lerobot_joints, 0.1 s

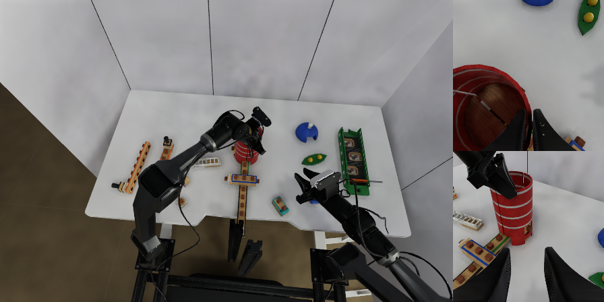R joints 34 39 -27 -6 14 5, 219 -165 226, 77 52 -37, 56 -83 0, 27. L joints -42 107 -100 -3 56 12, 361 -27 175, 32 -41 -86, -78 -62 0, 5. Camera -149 49 993, 49 3 -87, 7 -100 1
{"right_j1.pos": 34.0, "right_j2.pos": 38.6, "right_j3.pos": -27.4, "right_j4.pos": -5.7, "right_j5.pos": 14.5, "right_j6.pos": 5.1, "right_grip.pos": 27, "left_j1.pos": -41.6, "left_j2.pos": 107.5, "left_j3.pos": -99.7, "left_j4.pos": -3.4, "left_j5.pos": 55.5, "left_j6.pos": 11.6, "left_grip.pos": 5}

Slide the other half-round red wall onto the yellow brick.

{"right_j1.pos": 34.0, "right_j2.pos": 38.6, "right_j3.pos": -27.4, "right_j4.pos": -5.7, "right_j5.pos": 14.5, "right_j6.pos": 5.1, "right_grip.pos": 28, "left_j1.pos": -41.4, "left_j2.pos": 107.5, "left_j3.pos": -99.5, "left_j4.pos": -3.5, "left_j5.pos": 55.7, "left_j6.pos": 11.7, "left_grip.pos": 0}
